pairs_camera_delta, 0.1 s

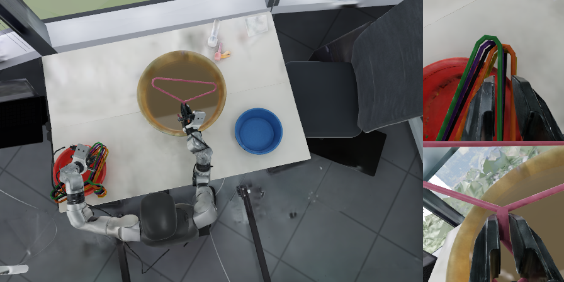R -112 -146 1292, -29 -91 30, 78 -4 62, 11. L -504 65 1335, 19 -35 92, 95 31 -8, 16. Camera 1478, 0 -20 -98

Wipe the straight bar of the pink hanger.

R: position x=+3 y=+0 z=-3 rotation rx=-8.7 ry=-29.7 rz=+9.1 grip=-11 | L: rotation rx=-0.1 ry=-0.1 rz=+0.1 grip=+1
